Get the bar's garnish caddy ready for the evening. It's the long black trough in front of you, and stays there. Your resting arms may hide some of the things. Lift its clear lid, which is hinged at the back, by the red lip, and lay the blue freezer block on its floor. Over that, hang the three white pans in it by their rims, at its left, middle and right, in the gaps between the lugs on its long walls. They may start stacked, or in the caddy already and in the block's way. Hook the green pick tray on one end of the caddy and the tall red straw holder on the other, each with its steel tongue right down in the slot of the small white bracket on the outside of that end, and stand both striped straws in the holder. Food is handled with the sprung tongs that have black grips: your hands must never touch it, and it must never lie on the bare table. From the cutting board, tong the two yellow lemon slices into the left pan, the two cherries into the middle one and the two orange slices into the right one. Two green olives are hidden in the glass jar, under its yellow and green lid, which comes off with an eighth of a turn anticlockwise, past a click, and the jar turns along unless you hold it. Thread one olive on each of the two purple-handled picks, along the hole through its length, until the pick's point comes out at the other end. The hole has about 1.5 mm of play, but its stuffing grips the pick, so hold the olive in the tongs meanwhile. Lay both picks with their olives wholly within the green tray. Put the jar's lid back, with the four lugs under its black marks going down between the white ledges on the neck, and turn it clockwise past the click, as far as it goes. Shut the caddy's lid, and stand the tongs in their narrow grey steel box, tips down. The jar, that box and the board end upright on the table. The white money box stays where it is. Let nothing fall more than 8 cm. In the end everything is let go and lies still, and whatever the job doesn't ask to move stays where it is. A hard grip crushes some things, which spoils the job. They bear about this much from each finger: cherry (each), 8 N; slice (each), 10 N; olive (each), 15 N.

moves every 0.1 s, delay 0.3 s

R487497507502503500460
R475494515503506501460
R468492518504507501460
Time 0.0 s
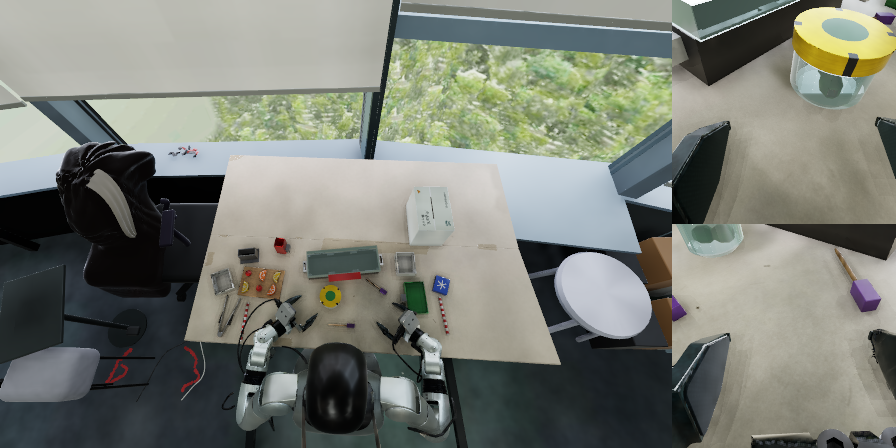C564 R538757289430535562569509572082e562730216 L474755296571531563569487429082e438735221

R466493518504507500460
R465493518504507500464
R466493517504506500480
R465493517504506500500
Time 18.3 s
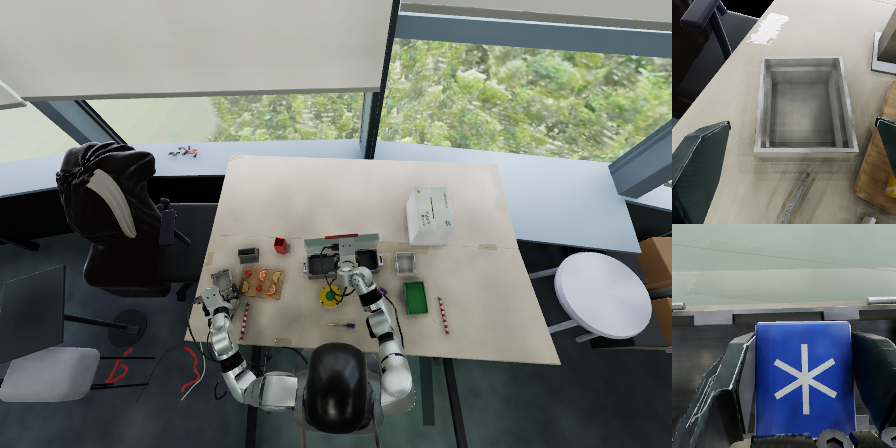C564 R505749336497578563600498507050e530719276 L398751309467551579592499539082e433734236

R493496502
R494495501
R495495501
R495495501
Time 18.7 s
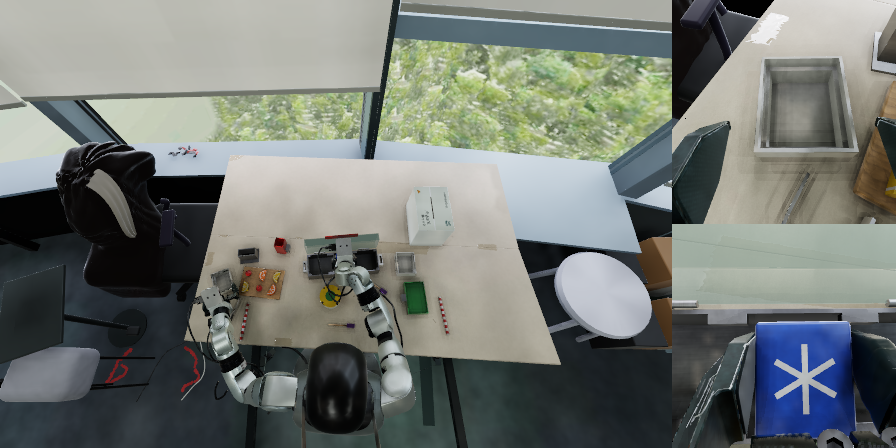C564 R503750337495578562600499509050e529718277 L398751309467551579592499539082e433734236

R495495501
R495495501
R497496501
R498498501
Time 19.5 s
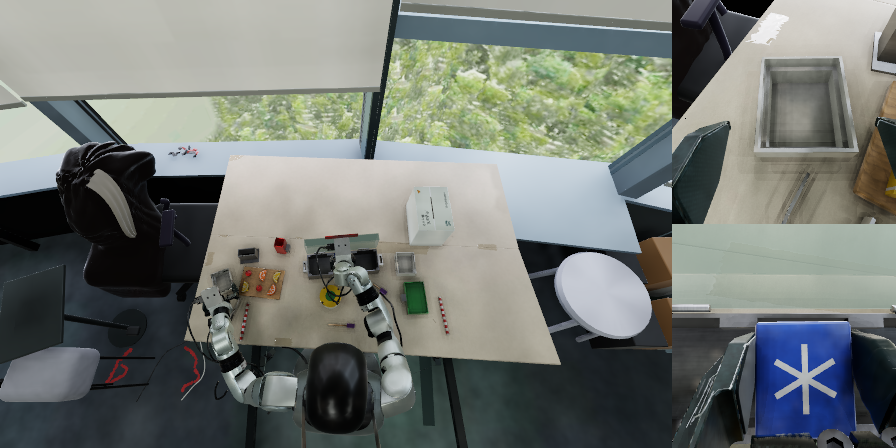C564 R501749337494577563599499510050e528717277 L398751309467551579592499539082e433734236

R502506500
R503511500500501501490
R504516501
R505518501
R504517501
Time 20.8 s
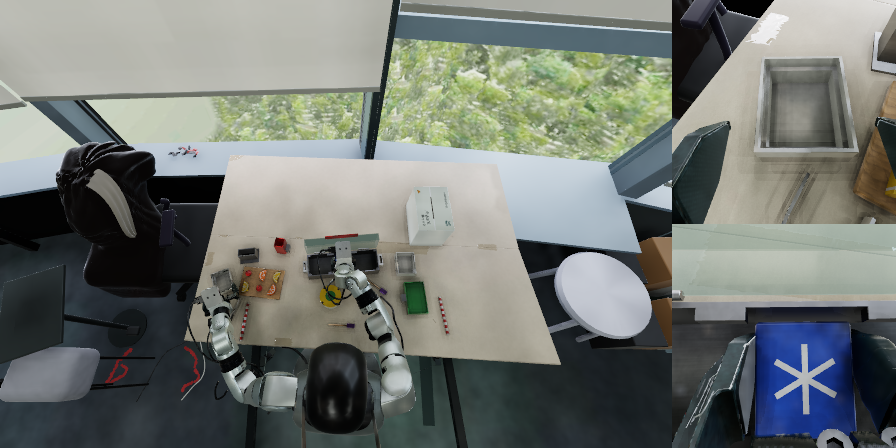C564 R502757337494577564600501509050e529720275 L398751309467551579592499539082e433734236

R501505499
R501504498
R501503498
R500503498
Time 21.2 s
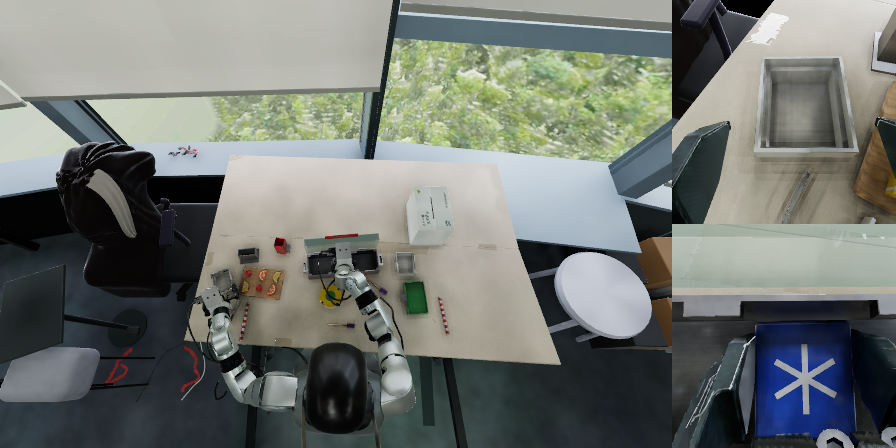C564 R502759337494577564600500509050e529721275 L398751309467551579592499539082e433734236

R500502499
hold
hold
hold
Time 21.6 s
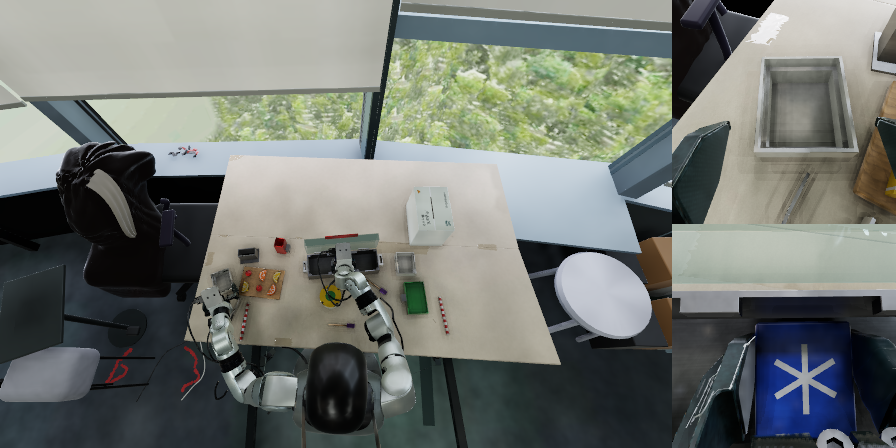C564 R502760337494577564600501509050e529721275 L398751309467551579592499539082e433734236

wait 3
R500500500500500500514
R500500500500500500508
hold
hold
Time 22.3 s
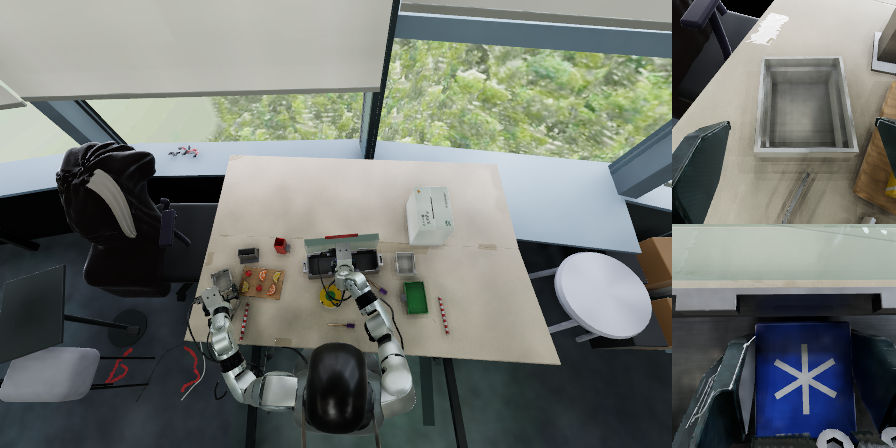C564 R502760337494577564600500509051e529721275 L398751309467551579592499539082e433734236

hold
hold
hold
R500487495502500500500 L499503506500501500500
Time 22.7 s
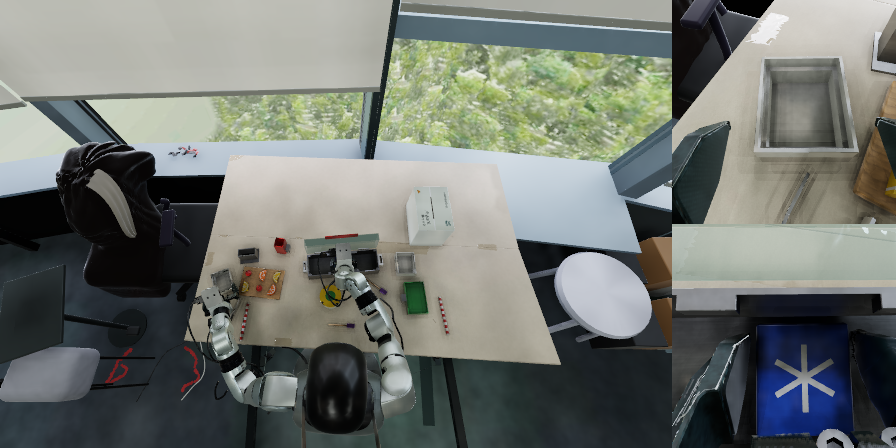C564 R502760337494577564600500509058e529721275 L398751309467551579592499539082e433734236

R501474491505500501500 L498506512500503500500
R501464487506499502500 L495511515
R502461488507500502500 L493514514
R506465488505500501500 L493514512
R511469488 L494512509
R521479488500500501524 L495508506
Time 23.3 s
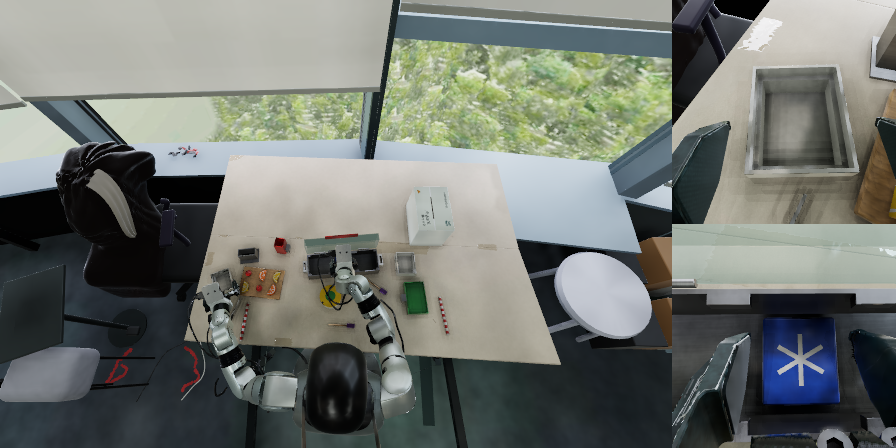C564 R502752334494573568600500509058e531724273 L398753313469551580593498537082e433733238

R532488490500500501524 L497505505
R526495493500500501513 L498502503
R528498496501500501500 L499501502
R532502496501500501500
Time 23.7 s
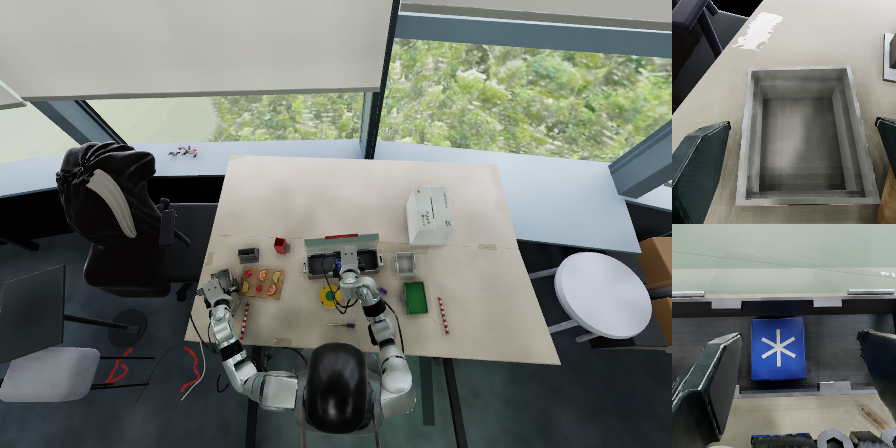C564 R507742330494570571600500508074e533726271 L396756316469551580593498537082e433733242

R540503496501501501500
R524501497e528500494
R524501497501500501500e530497493 L499499501500500501475
R528504496501500501500 L499500501500500501475
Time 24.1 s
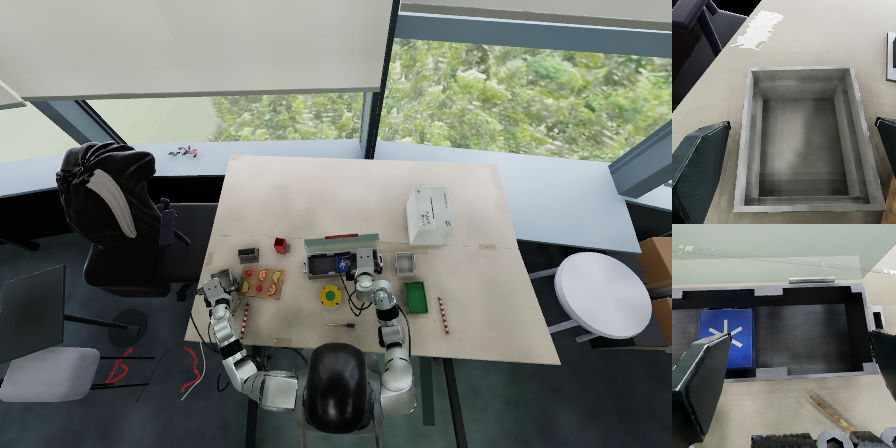C564 R520742328497569572600499506081e540728269 L396757316469552580593499537082e433733242

R535505495 L499500500500500500486
R524501498 L500500500500500500492
R528500499502502501500 L500500500500500500492
R534503498502502501500 L500500500500500500492
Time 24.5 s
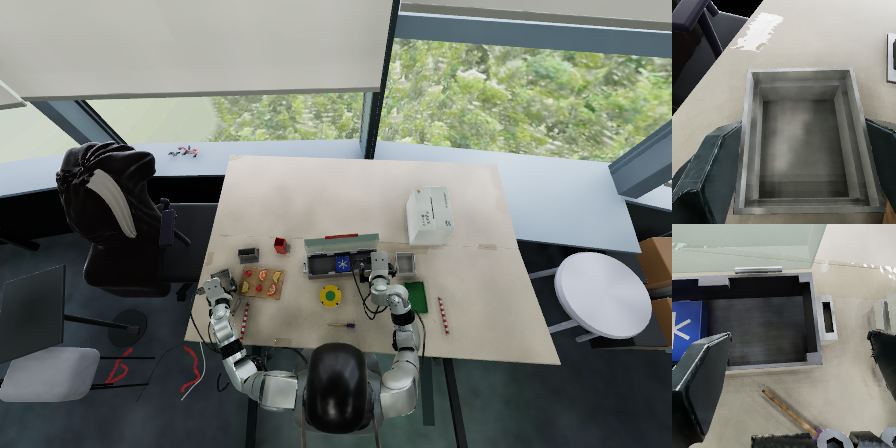C564 R531743327497569573600499505081e550728265 L396757317468551580593499537065e433733242

R545503498502504500500e533490480
R530500500502502501500e524490487
R528500500502502501500
R532503498
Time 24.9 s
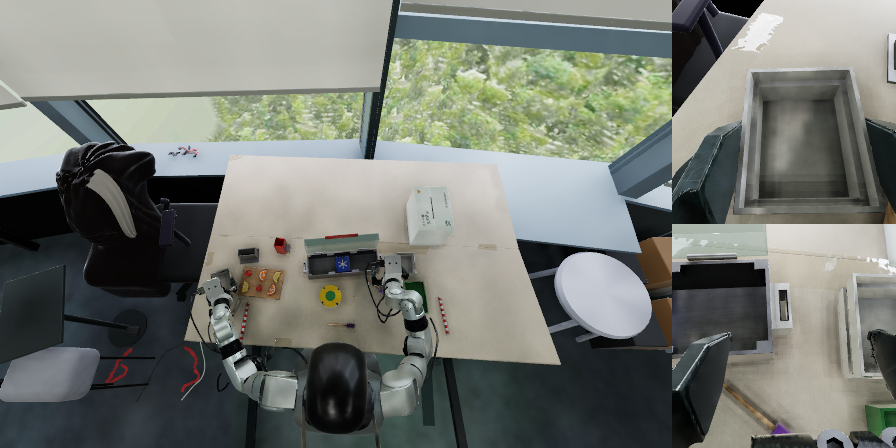C564 R541745325497568573600500505081e558727260 L396757317468551580593499537065e433733242

R546503498502504500500
R533500500502504500500
R519498501502503500500
R509497501
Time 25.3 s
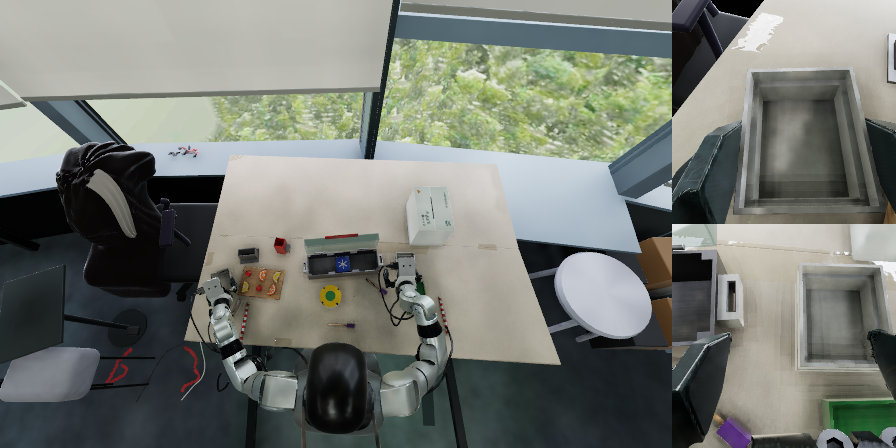C564 R551746324497567574600500504081e566724255 L396757317468551580593499537065e433733242

R509498500 L500485500
R509498500500503500500 L500470500
R509498500500503500500 L501474500
R507499500 L502487501
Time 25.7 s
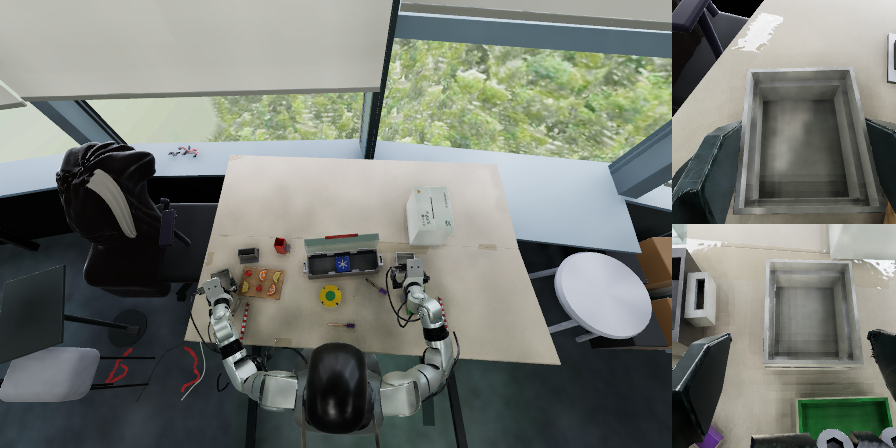C564 R556746324497566575600500504081e568722252 L396756317468552580593499537065e432732242

R504500500 L501498500
R502501499 L510486500
L519475501500502498490
L518477501
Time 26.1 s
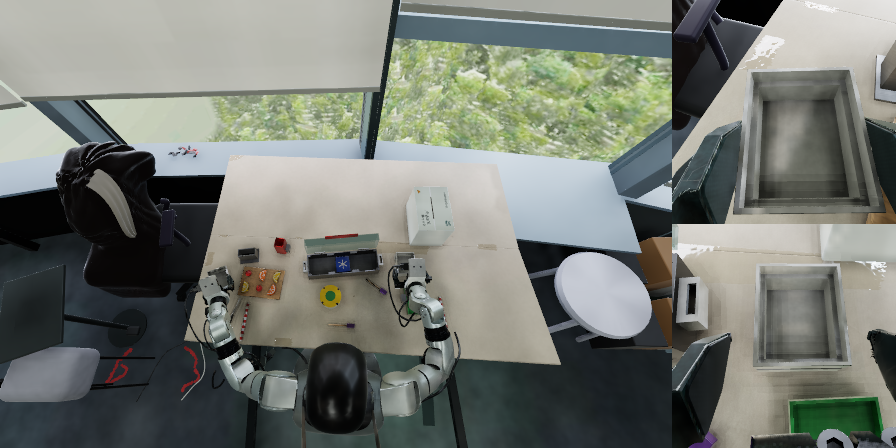C564 R558746324499565576600500502081e569722252 L395750317468552580593500537065e431731243

L524483500499503498490
L530485499498503499490
L539483500498505499490
L528490499498504499490
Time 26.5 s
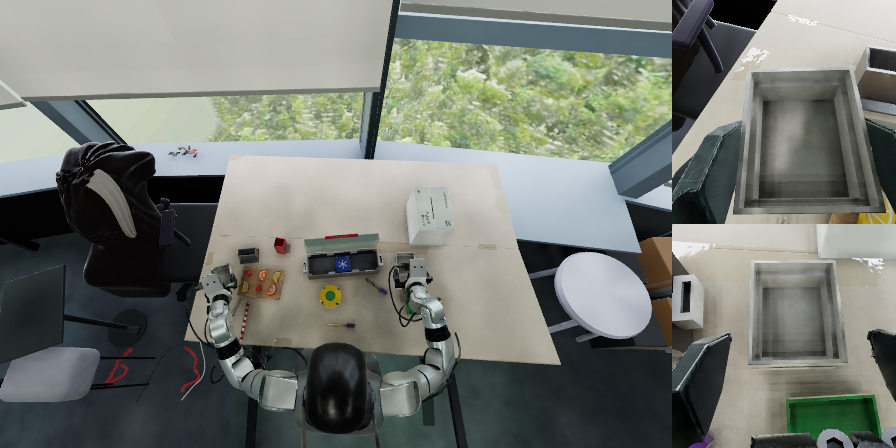C564 R558746324499566575600500501081e569722252 L400743317470552580594499535065e431730245

L530495500498504501490
L535498501498505503490
L543497502498507504490e511506510
L529498501497505503490
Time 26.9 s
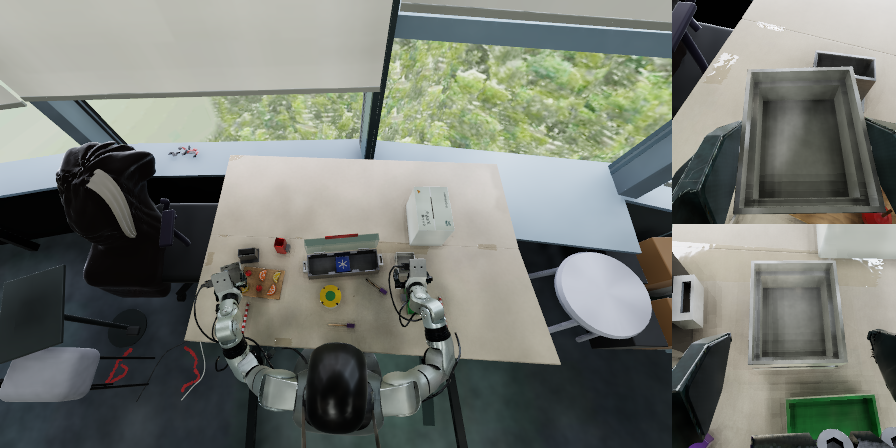C564 R558746324499566575600500501081e569722252 L411738317474553580595499532065e434732248

L533502503497507503490
L538506505498507505490
L546508506498508507490
L535505505498507505490
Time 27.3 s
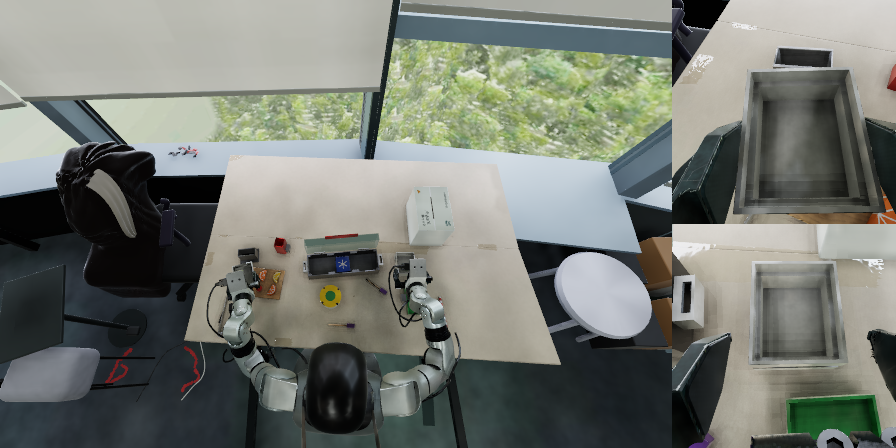C564 R558746324499566575600500501081e569722252 L421737317475554580596504527065e437734251

L535504504498507506490
L539506504498507506490
L546507505498509507490
L535505504498507506490
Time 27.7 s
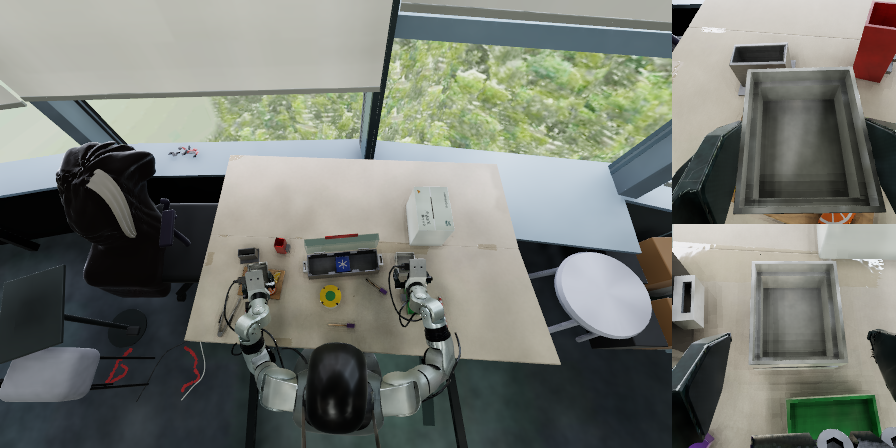C564 R558746324499566575600500501081e569722252 L433739318476554581597512521065e441736253

L535504506498506504490
L539503508498506503490e517501513
L546505509497507502490
L533505506497505502490
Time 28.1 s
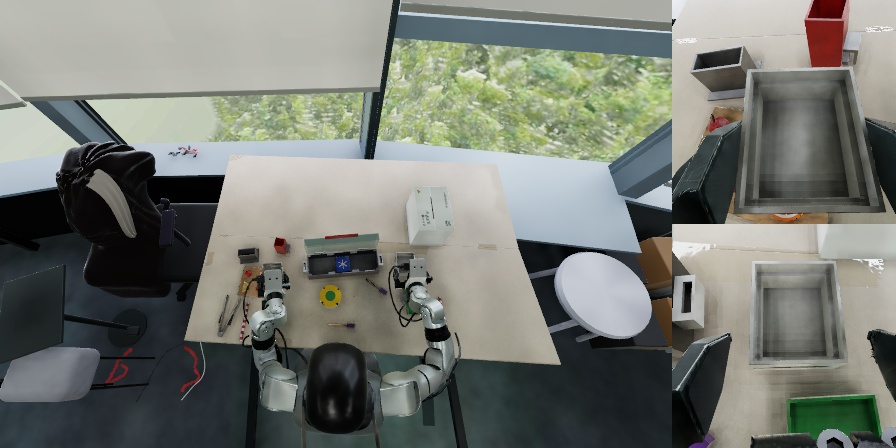C564 R558746324499566575600500501081e569722252 L445740319477553582597520515065e446738255

L533502508497503499490
L536499511498502498490e514495516
L545498514497503496490e532495518
L532500509497503497490
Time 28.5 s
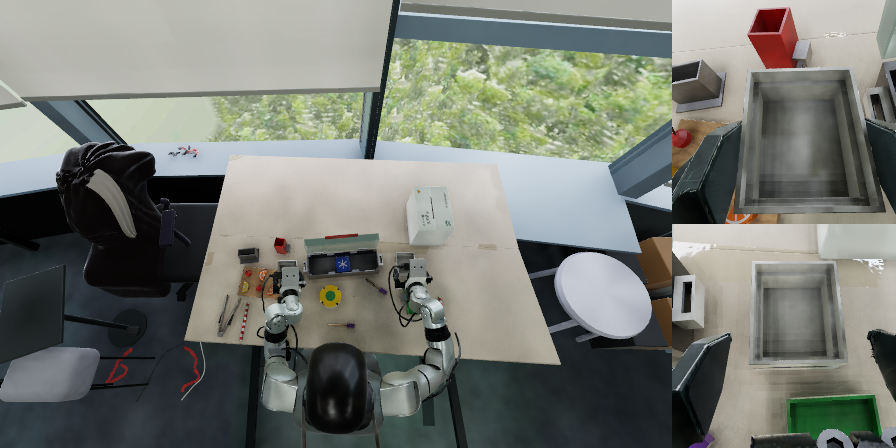C564 R558746324499566575600500501081e569722252 L456740321478553582597523511065e454738259

L528500508497502496490
L519499509499499498490
L526498510499500496490
L524498509499501497490
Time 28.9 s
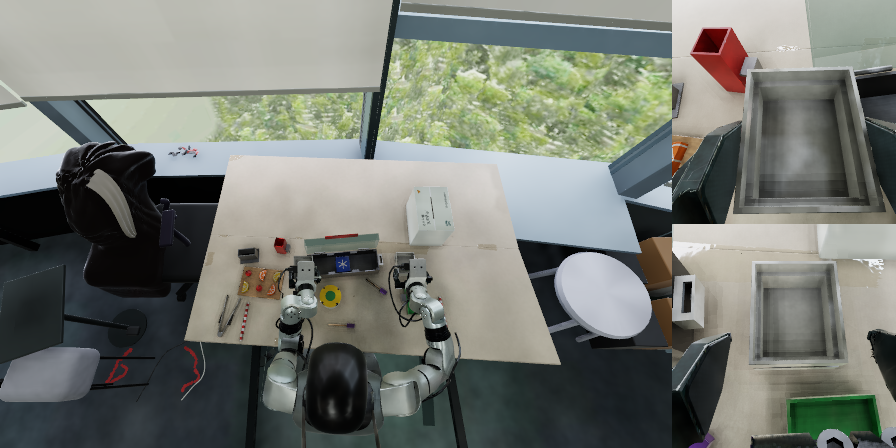C564 R558746324499566575600500501081e569722252 L469739325483556581598518508065e463737264

L523498508499502497490
L517498505
L515501504
L514503504
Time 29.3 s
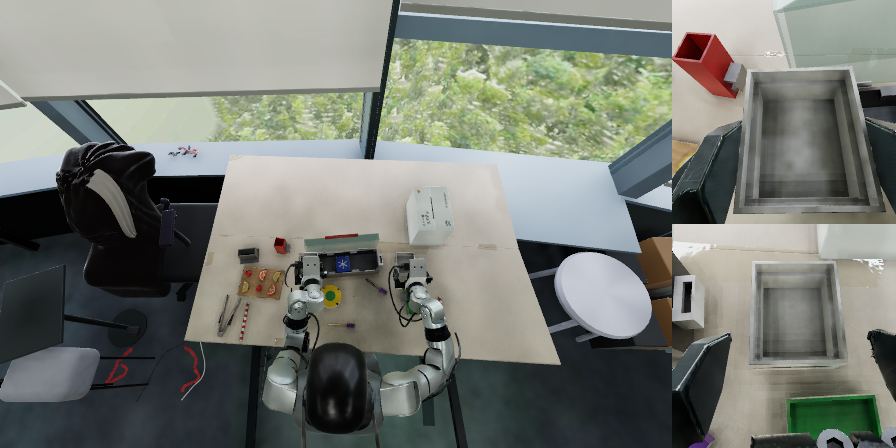C564 R558746324499566575600500501081e569722252 L474739328483558580598514510065e467735266

L514504504500502499490
L513504504
L513504504
L513504504500502499490
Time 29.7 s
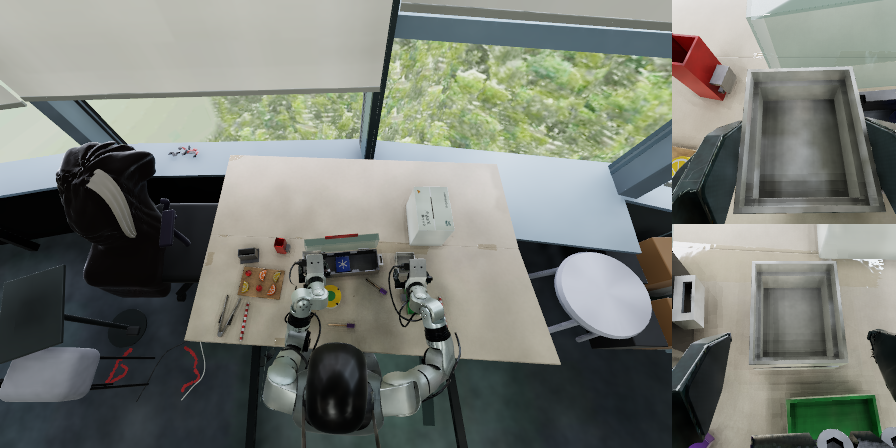C564 R558746324499566575600500501081e569722252 L477740329484559579599513510065e467735267

L511502503
L509500501
L508498500
L508498500
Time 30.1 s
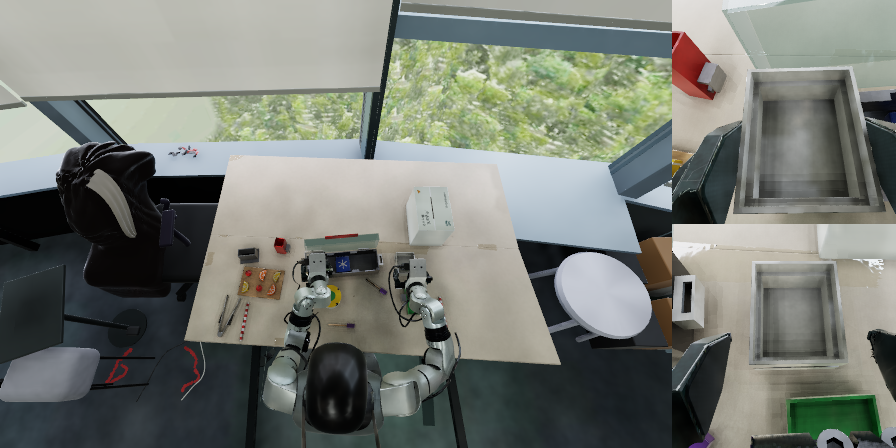C564 R558746324499566575600500501081e569722252 L479742330484560579599512511065e467734267

L508498500
L508498500
L506498500
L504498501
L502499501
hold
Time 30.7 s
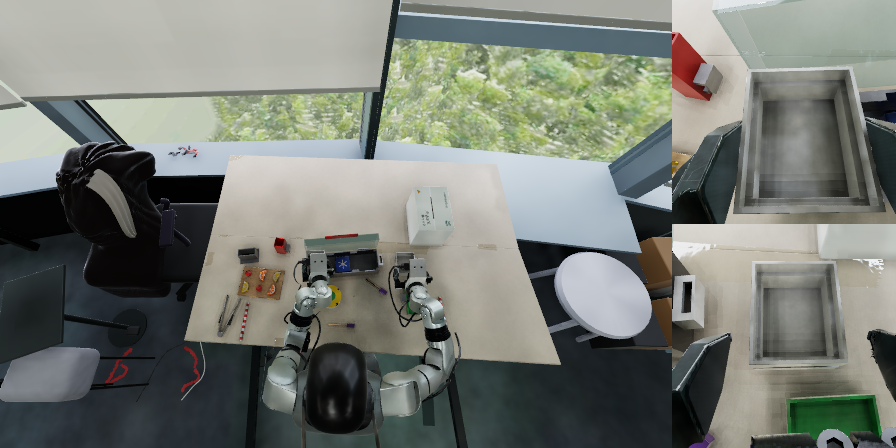C564 R558746324499566575600500501081e569722252 L479742330484559579599513510065e467734267

hold
hold
L501502500
L502504500
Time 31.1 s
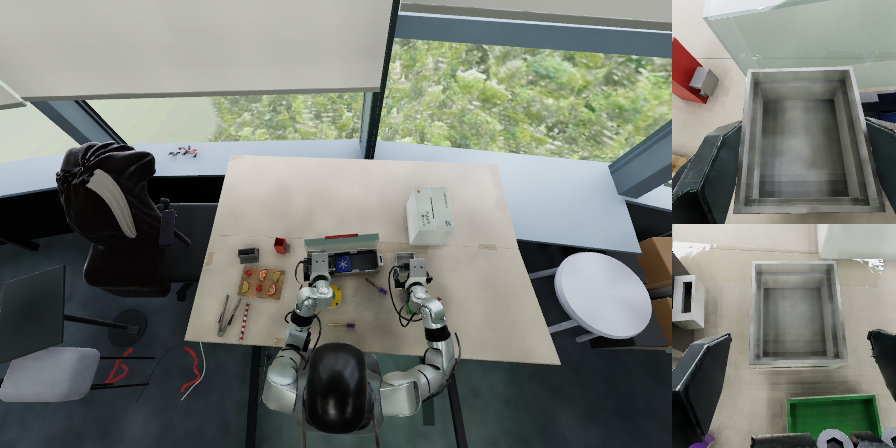C564 R558746324499566575600500501081e569722252 L480741330485559579599513509065e468734267

L502506499499500500490
L502507499
L501509500
L500510501
L501508501
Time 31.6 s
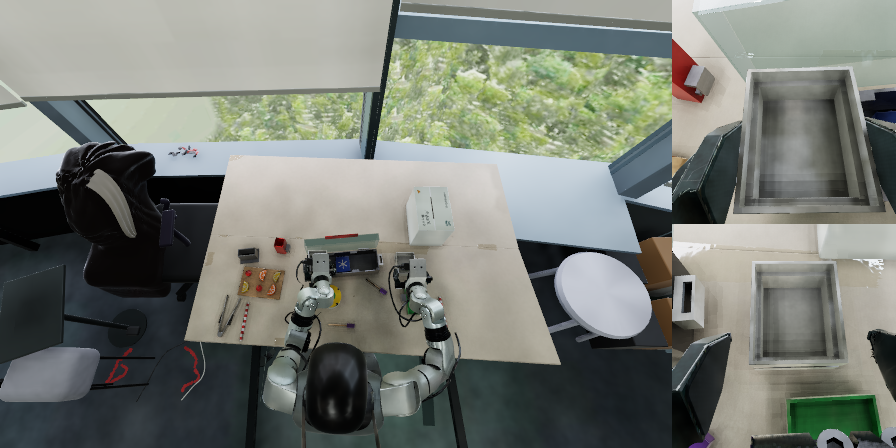C564 R558746324499566575600500501081e569722252 L481742330486559579599512508065e467734267

L500505502
L501503503
L502502504e507499501
L502501504e507499500
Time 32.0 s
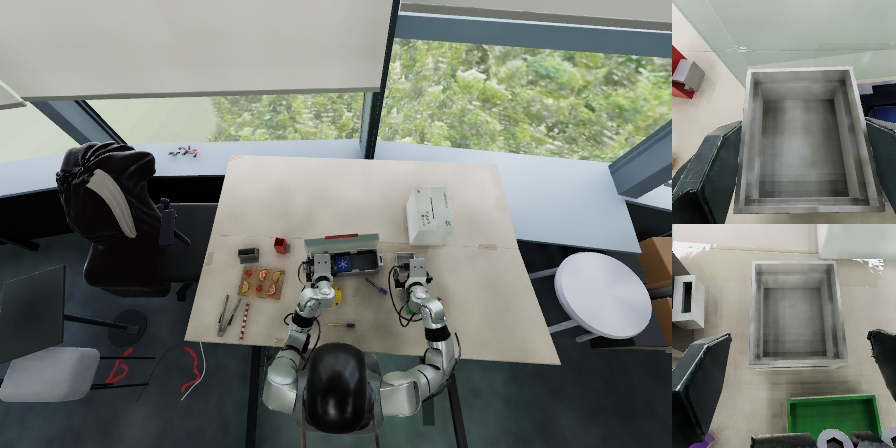C564 R558746324499566575600500501081e569722252 L482745331486560579599512508065e467735267

L499500503501499499490
L500501501503500496490
L498502499506500494490
L500504498509501492490
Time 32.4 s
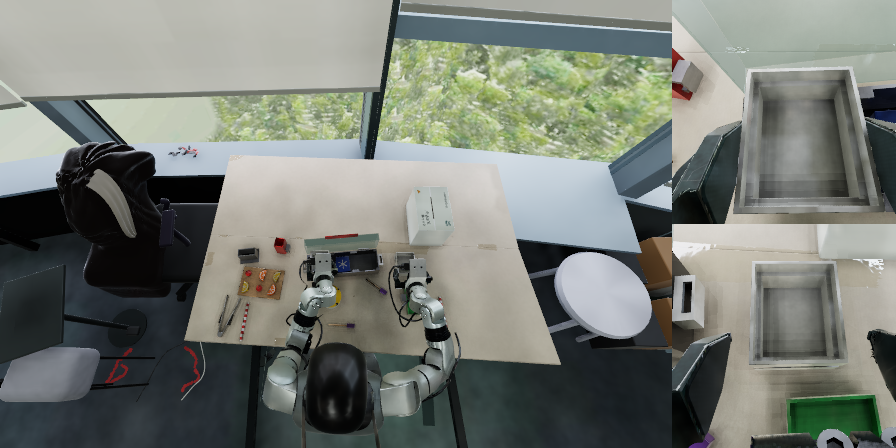C564 R558746324499566575600500501081e569722252 L483746332485560579599513509065e468735266

L499504498510501492490
L500501500508500494490
L502501500504500497490
L500503500
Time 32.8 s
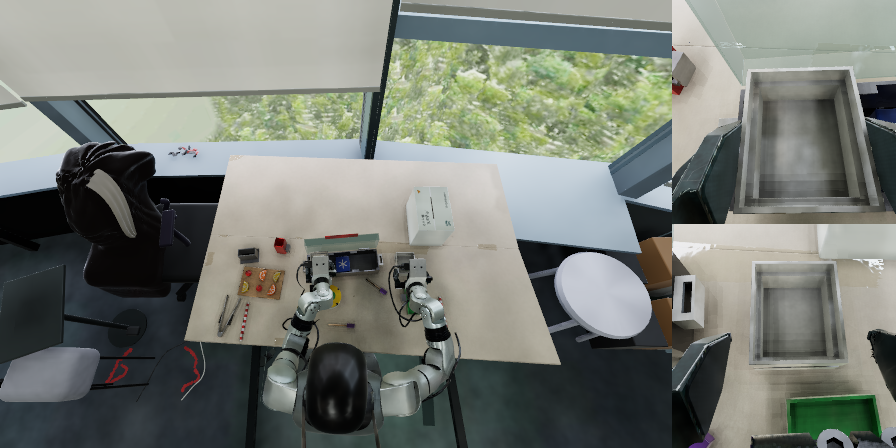C564 R558746324499566575600500501081e569722252 L482748331489556582599505510065e466737263

L500506499
L500507499
L500505499
L500503500
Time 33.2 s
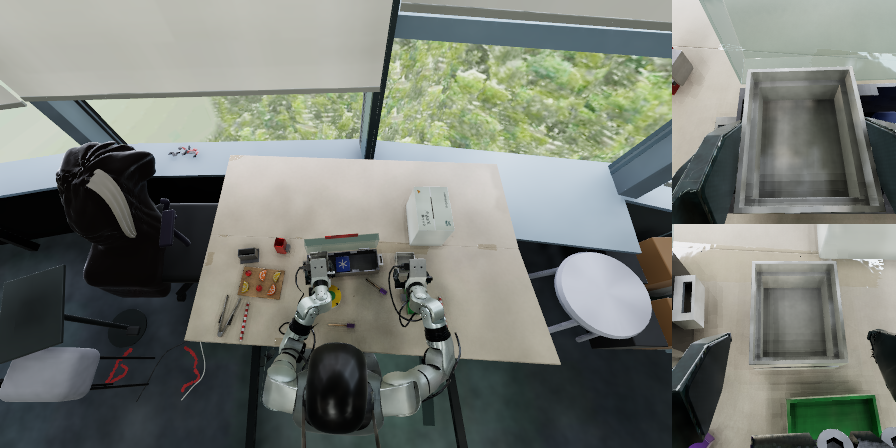C564 R558746324499566575600500501081e569722252 L482749331491552585599501510065e463739261

hold
hold
hold
hold
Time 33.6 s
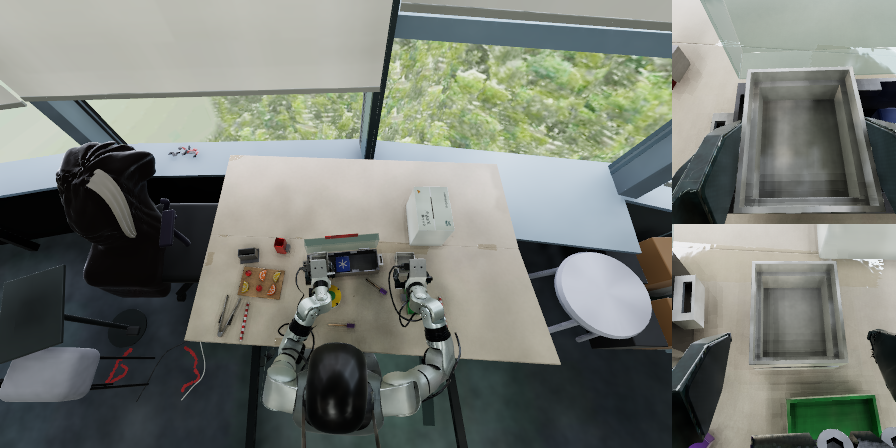C564 R558746324499566575600500501081e569722252 L482750331491552585599501510065e463739260

hold
hold
hold
L500501499500500500514
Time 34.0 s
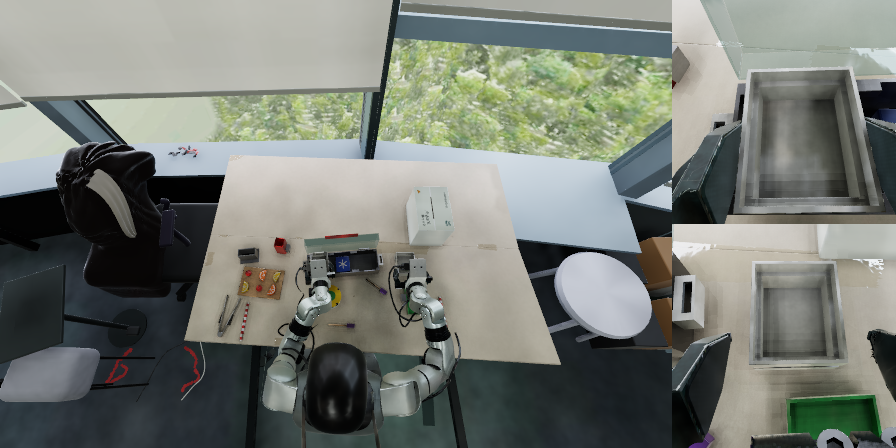C564 R558746324499566575600500501081e569722252 L482750331491552585599501510065e463739260

L500501499500500500508
hold
L499498501
L499498501
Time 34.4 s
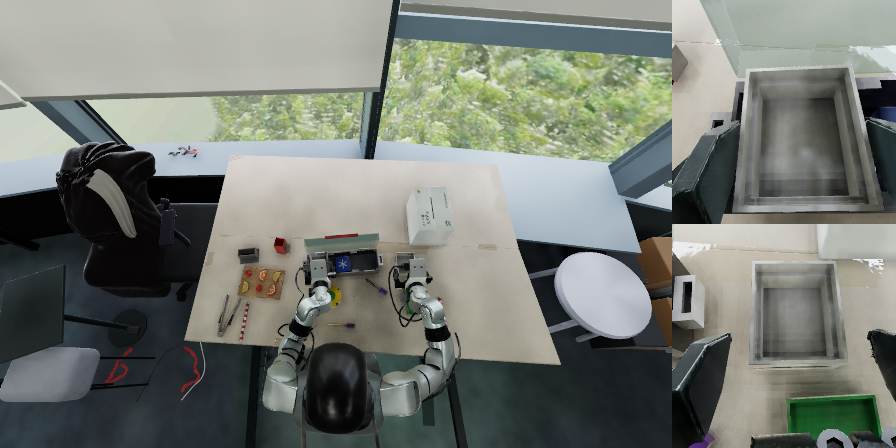C564 R558746324499566575600500501081e569722252 L482751331491552585600501510071e463739260

L500498501
hold
R500502505 L501491494
R500505510 L502484488
R501510514 L502481483
R501514515 L502482481
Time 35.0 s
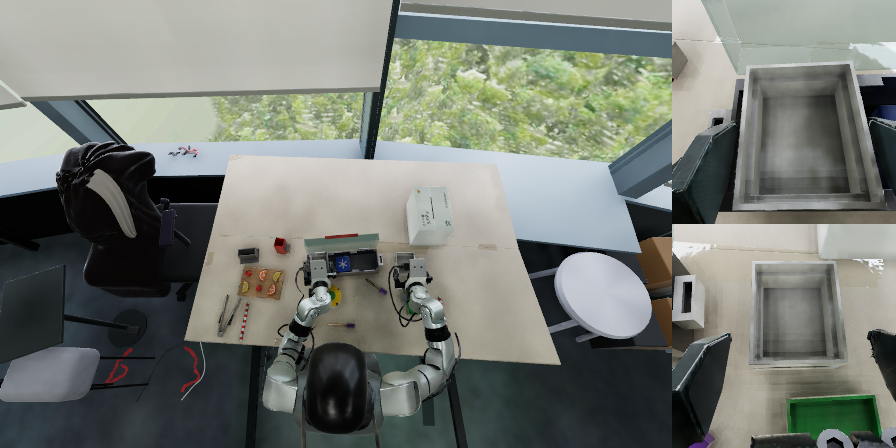C564 R558746324499566575600501501081e569722252 L482750331491552585599501510073e463740260

R500513513 L498486485505506500508
R500511511 L495490489512511500508
R500508508 L494492492516515500505
R500506506 L498488493517516498500
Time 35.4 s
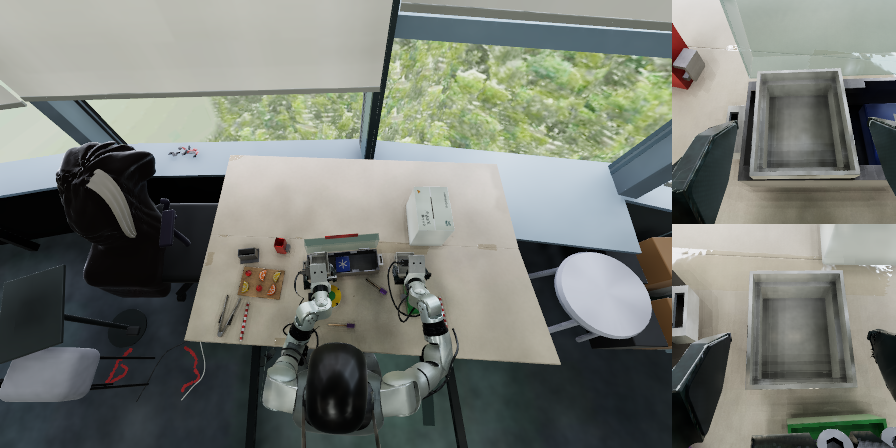C564 R558749328498566575600501501081e568722254 L482744326491551586600500510074e463740258

R500503504 L494491491516518498500
R499502503 L489496488514519498500
R498501502501500499476 L484500485511520499500
R498500502501500499476 L481500484509520498500
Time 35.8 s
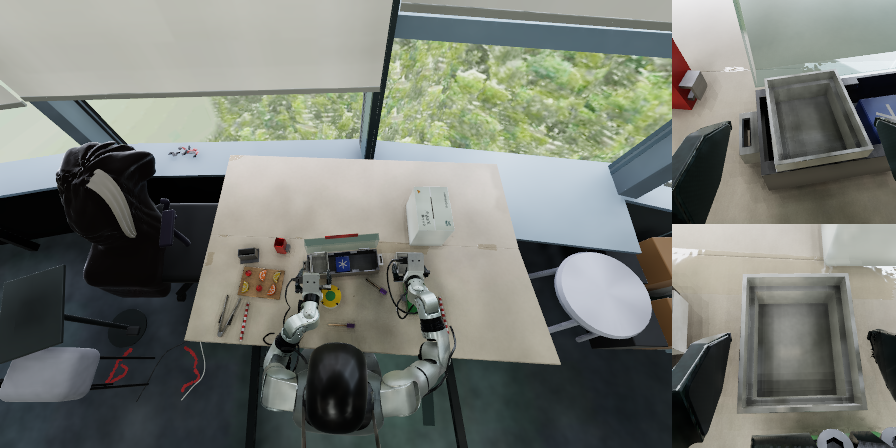C564 R558752331499566575600501501081e566722256 L479742322507537593600500493080e450741250

R499499501501500499486 L480498483504520498500
R499500501500499500492 L482498482500519498500
R499500501500499500492 L491500478499520498500
R500500501500500500492 L498503474500520497500
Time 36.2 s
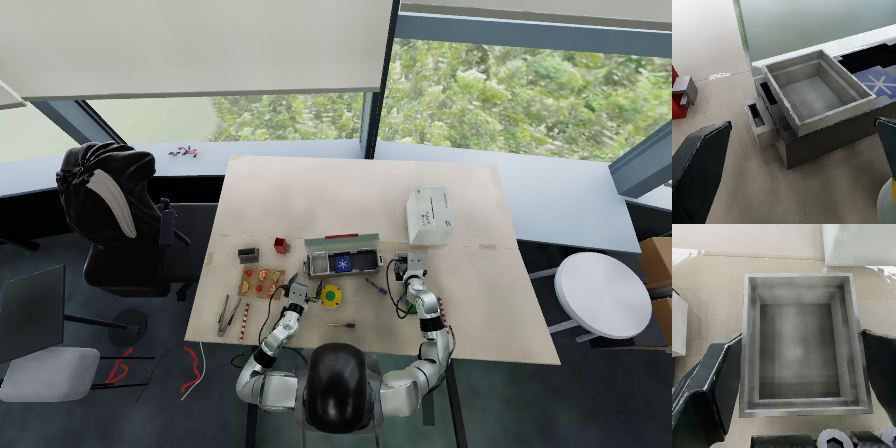C564 R558752331499566575600501501065e566722256 L473745316531528591595501468080e435735237

L503504472502520498500
L504505471503520499500
R500485500 L507506474503520500500
R500470500 L510508476503520500500
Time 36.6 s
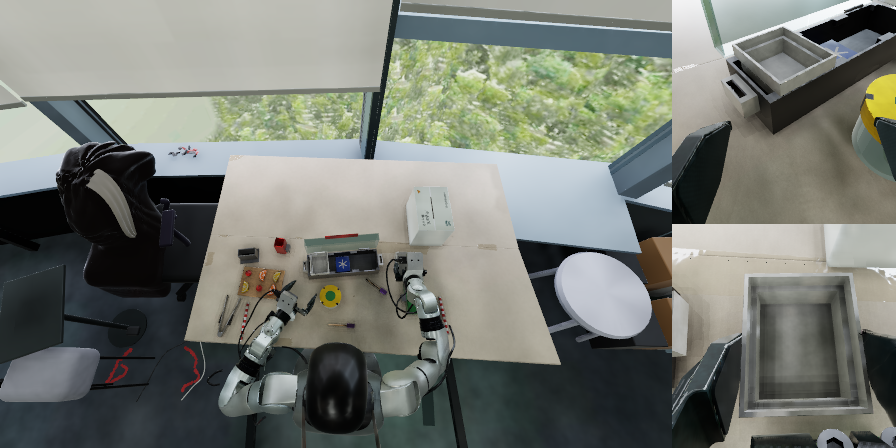C564 R558752331499566575600500501065e566722257 L472747307555528579583497444080e428728230

R498474499 L506506485501512501500
R499486499 L515509493500509501500
R500497498 L526511499499509501500
R500497499 L526512501499508501500
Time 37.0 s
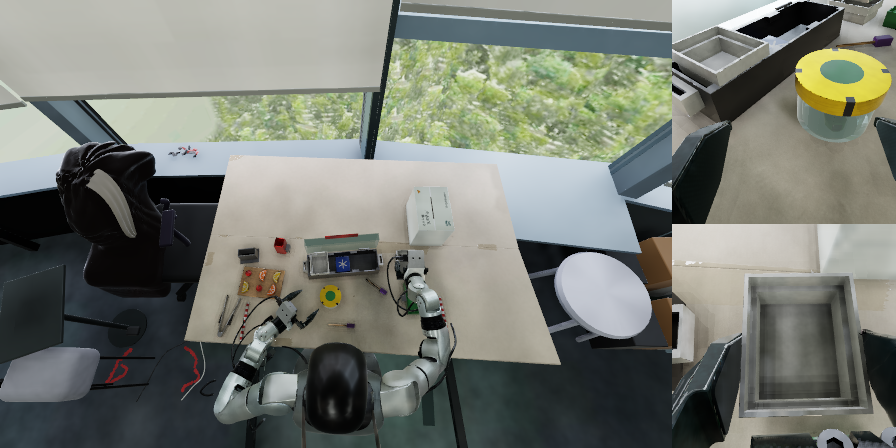C564 R558747332500566575600500501065e566720258 L476748298573524564566498425080e427726227

R497490499499499501490 L512513498497504501500
R494483497497497501490 L500509498497500501500
R479486496496497500490 L496505499
R468493495495497499490 L495503500
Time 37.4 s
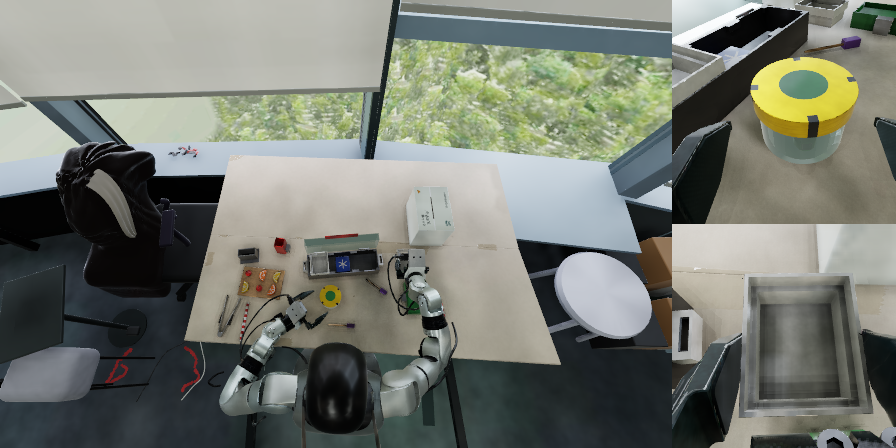C564 R558745331499566575600500501065e566720259 L485750297580523555557499418080e429729231

R460498496495497499490 L496503500
R461498496495497498490 L496503500
R460499496495498497490 L496502501
R461500496495498497490e481498514 L496501501
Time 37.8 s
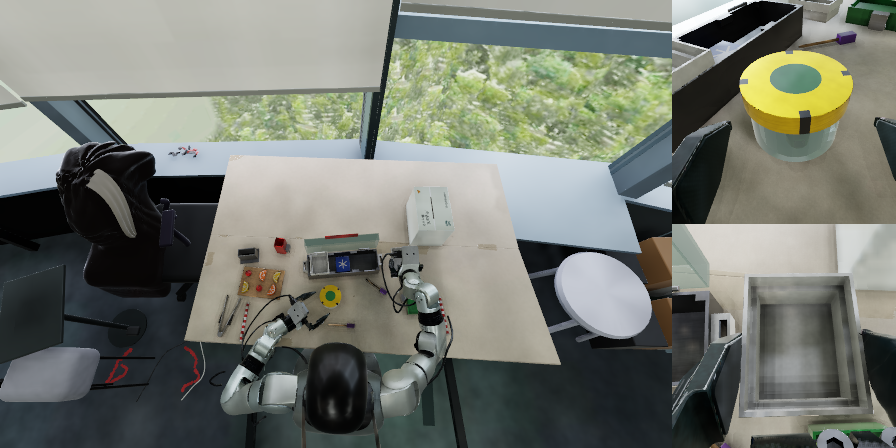C564 R550740331497569572600500504065e563719263 L485751297581524554556499417080e429729231

R461500496496498497490e483497512 L497501501
R460501496497498497490
R457502496497497498490
R458500496498498497490
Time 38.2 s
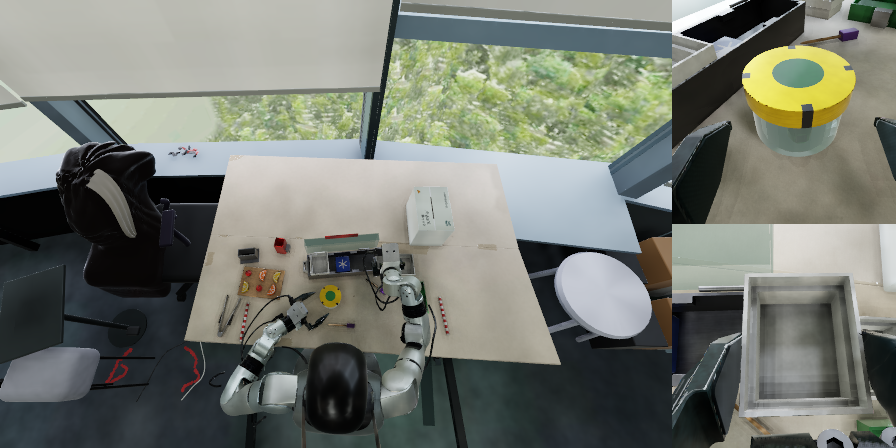C564 R536739331498572569600497506065e554720270 L485751297580524555557498418080e429729230

R459500497499498496490
R460500497500498496490
R476500498500499497490
R481501500501500497490
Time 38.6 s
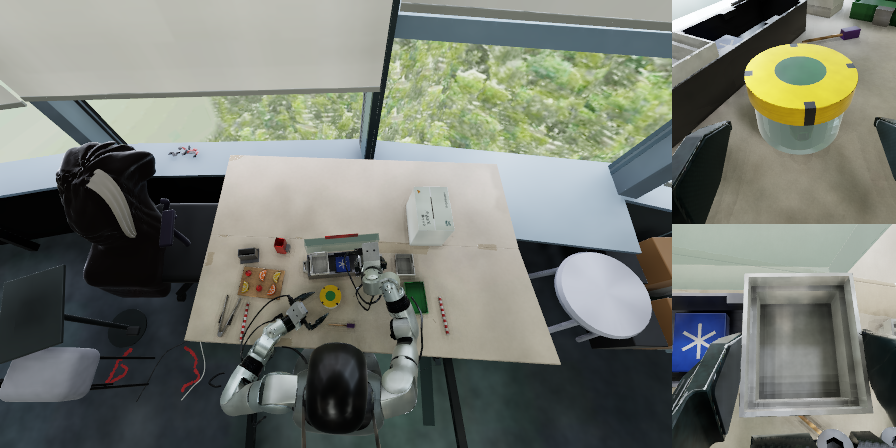C564 R522738331499573568599494508065e546720274 L484752297580525555557498418080e429729230

R480501500501500497490
R476501500501499497490
R482501500501500497490
R486501500501500497490
